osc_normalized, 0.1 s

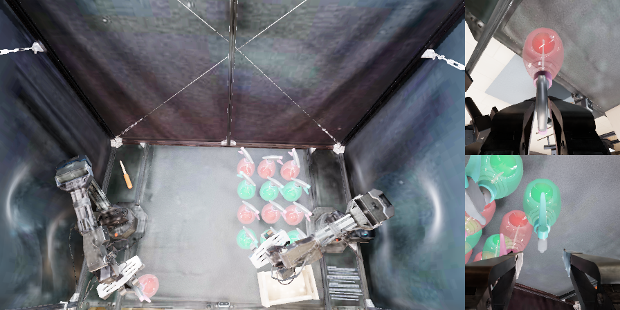R -88 -117 228, 32 26 -91, -62 78 1, 42. L -249 316 197, -27 -26 -93, 67 -74 1, 10. Camera -229 8 1245, 44 -2 -90, 2 -100 3

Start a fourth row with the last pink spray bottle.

[-0.020, 0.078, 0.039, -0.027, 0.001, 0.095, -0.36, 0.079, -0.132, 0.023, 0.006, -0.012, 0.113, 1.00]
